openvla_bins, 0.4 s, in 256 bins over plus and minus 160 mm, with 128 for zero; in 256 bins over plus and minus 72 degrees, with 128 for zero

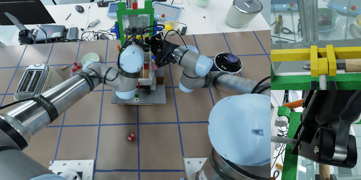R 64 -255 650, -68 -54 49, -6 -63 -77, 13. L 6 -236 676, 6 -46 88, 100 0 -6, 16. Camera 795, -6 -41 -91

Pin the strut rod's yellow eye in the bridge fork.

125 128 128 128 128 128 0 128 128 128 128 128 128 46
